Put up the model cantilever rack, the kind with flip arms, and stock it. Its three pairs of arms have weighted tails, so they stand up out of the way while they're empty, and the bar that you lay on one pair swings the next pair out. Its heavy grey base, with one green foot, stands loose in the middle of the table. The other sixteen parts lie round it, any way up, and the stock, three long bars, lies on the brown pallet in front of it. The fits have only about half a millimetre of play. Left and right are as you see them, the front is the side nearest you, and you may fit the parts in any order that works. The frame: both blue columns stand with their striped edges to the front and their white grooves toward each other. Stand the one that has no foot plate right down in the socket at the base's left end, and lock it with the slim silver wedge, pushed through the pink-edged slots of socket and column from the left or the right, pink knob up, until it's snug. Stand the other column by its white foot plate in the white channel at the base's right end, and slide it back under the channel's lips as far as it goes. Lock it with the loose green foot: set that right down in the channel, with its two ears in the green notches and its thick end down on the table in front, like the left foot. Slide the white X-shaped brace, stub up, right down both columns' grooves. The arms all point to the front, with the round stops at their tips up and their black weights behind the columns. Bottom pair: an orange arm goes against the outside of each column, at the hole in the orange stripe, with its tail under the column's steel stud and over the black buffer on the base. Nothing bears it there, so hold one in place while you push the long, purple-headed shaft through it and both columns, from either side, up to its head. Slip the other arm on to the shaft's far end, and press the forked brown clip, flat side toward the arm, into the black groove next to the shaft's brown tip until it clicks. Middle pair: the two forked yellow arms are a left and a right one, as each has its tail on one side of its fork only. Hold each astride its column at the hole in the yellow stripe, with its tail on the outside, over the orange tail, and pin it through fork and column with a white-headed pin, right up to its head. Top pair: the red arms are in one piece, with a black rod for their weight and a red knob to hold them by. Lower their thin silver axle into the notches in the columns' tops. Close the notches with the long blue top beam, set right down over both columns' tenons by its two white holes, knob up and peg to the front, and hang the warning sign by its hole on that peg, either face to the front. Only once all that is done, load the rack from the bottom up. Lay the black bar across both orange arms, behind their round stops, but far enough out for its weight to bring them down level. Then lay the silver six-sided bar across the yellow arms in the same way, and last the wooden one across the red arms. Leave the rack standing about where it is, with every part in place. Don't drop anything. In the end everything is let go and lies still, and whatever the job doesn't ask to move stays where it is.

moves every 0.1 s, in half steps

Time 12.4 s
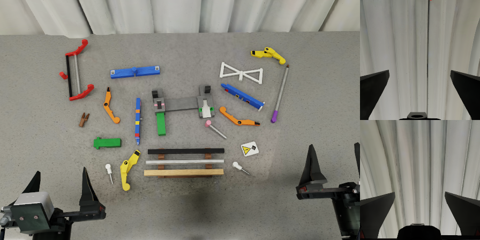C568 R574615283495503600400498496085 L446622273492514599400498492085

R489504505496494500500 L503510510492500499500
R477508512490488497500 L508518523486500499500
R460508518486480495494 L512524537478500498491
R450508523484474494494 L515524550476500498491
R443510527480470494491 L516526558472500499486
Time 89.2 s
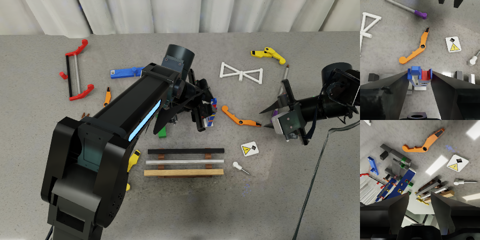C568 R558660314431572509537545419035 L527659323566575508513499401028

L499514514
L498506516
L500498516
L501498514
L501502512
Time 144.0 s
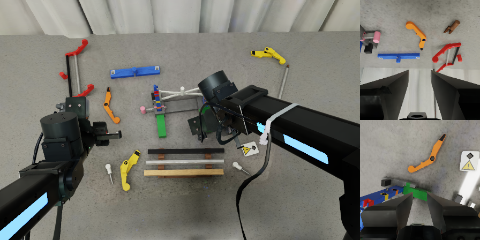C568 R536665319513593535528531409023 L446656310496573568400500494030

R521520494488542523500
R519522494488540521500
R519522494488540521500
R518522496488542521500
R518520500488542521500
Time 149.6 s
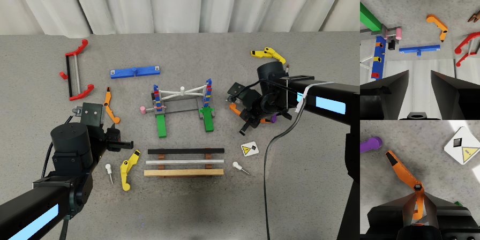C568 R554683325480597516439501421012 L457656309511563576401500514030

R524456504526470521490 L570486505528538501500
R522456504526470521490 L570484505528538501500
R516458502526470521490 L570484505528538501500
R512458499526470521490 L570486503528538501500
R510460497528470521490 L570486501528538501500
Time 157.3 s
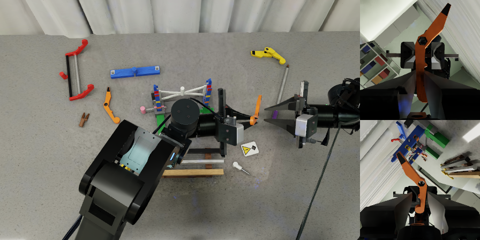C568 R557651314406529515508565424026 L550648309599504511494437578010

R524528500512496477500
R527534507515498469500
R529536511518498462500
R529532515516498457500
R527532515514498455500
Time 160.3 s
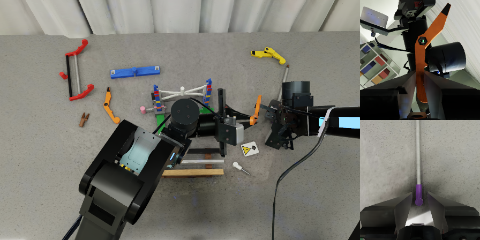C568 R580683329517587546593502462026 L550648309599504511494437578010

R497492506505496492500
R501494506504498496500
R503496506
R503496506
R503496506
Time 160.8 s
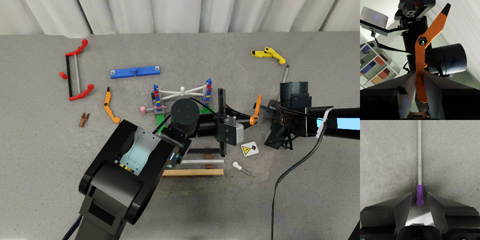C568 R580682330518586547593501463026 L550648309599504511494437578010

R502498504
R502498504
hold
hold
hold
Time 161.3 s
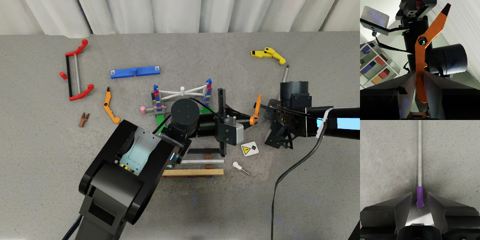C568 R580682330519586548593500463026 L550648309599504511494437578010

hold
R502514502
R504524504
R504524502
R504522500
R502520502
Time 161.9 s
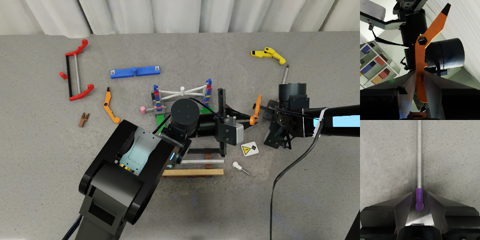C568 R581686331519586548593500463026 L550648309599504511494437578010

R500520502
R500518502
R500520502
R500520500
R502516500
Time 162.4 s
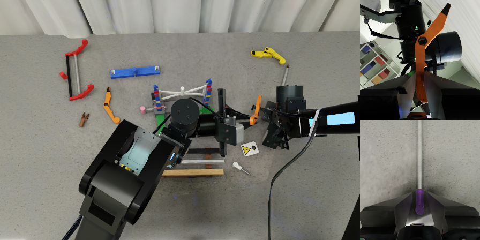C568 R581689332519586548593500463026 L550648309599504511494437578010

R500510498498500500474
R500506498498500500474
R500506496498500500488
R500506496498500500489
R500506496498500500489
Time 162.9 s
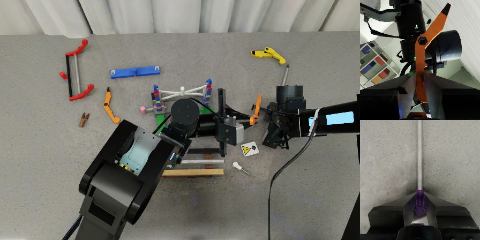C568 R581689333519585548593500463011 L550648309599504511494437578010

R498506496498500500489
R498504498
R498504498
R498504496
R498504496
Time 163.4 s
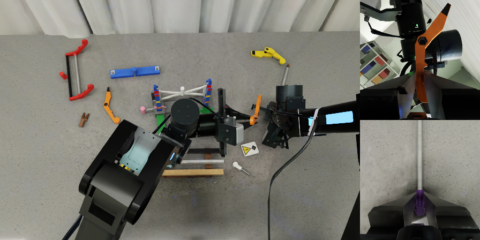C568 R581689333519585549593500463011 L550648309599504511494437578010

R498504498
hold
R506494497498502500490 L490502515504494504491
R515484495498506496490 L479506526507490509491
R535472491494514497490 L470516541513482513491
R553460493492522499490 L467528549518476518491
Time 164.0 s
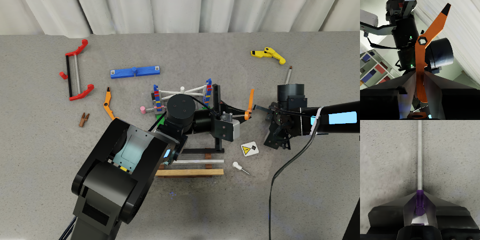C568 R584688331522587544592497460011 L547650314598509519492433574010

R557442497493526507490 L471540545518476520491
R552430503495528514490 L474540542518476520491
R536434505496522516490 L479534532514480517491
R530436505494524520490 L477548534516478520491
R532432503494530523490 L474562538518474522491
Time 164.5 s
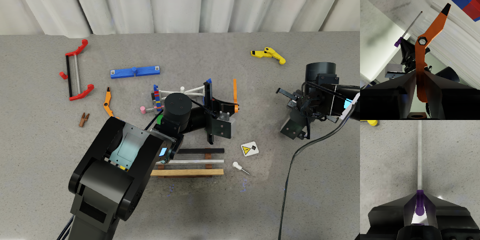C568 R594676331521591535583502444011 L542656322592518535491423563010

R522448502496522518490 L481548528511482515491
R518452502496524518490 L484548525513482515491
R516446504494528522490 L483554528516480518491
R522438504493536525490 L474566524514478517491
R520442500493538525490 L474558516513484513491
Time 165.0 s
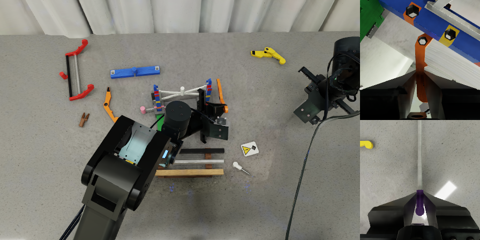C568 R600663333512596526565512425011 L535671329581527553493415553010

R512450499492540525490 L485530509509492507491
R510456499492540523490 L493512505506496503491
R508460497492540523490 L498502504
R508460499492540523490
R506462501492542521490 L498506500
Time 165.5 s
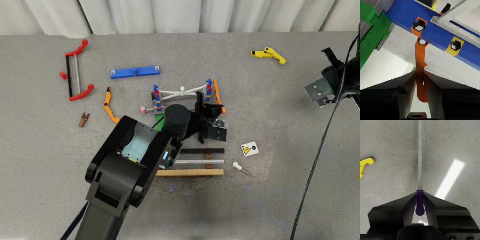C568 R603654333503598518541515410011 L534673330579526555494414550010

R502464498490542521490 L498504500
R500468498490542519490
R500470498490544519490
R500470500492544517490
R498472500492544517490
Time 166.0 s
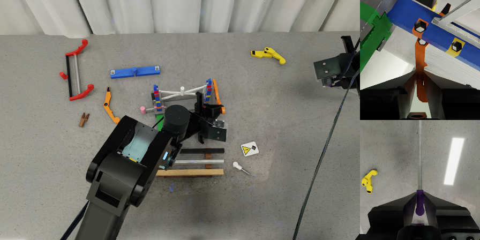C568 R603647334494599510505510401011 L534673330579526556494413550010

R498474500492544517490
R496476502492546517490
R494478501492546515490
R494480501492546515490
R492482503494544516490
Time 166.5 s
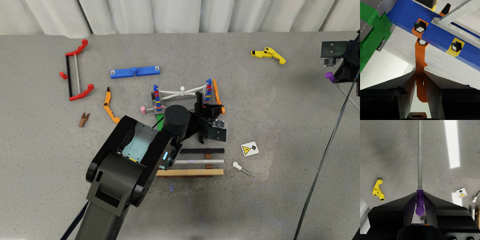C568 R603643334486599507471502404011 L534673330579526556494413550010

R494484503494546516490
R491486507495546514490
R491488507497546514490
R491492507497546514490
R491492509498546516490
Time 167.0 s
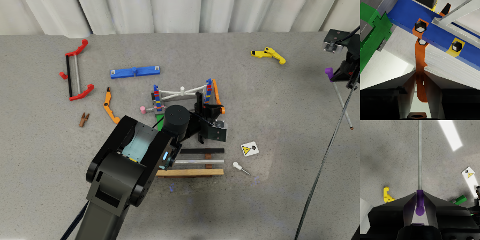C568 R601642335481598507443494418011 L534673330579526556494413550010

R491492513500546516490
R490492515501546514490
R492490519503544514490
R492488519505544515490
R492490519504546517490
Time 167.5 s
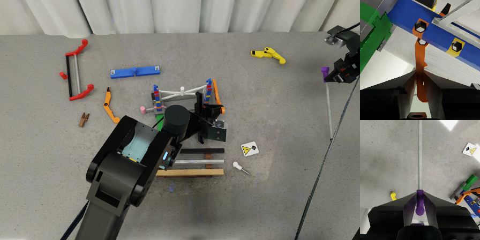C568 R598645336472596510418482445011 L534673330579526556494413550010

R492490521504546517490
R492492525506544519490
R492494525506544519490
R493496525506542519490
R493496527506542521490
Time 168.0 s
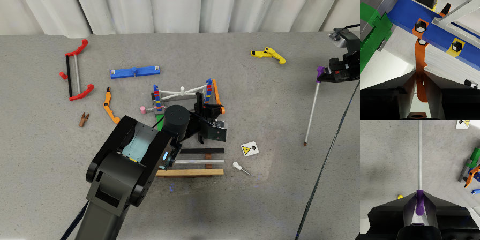C568 R596648338465592518408469475011 L534673330579526556494413550010

R493496527506542521490
R493496527506542523490
R495498530506540523490
R495500532506540525490
R497502530504538524490
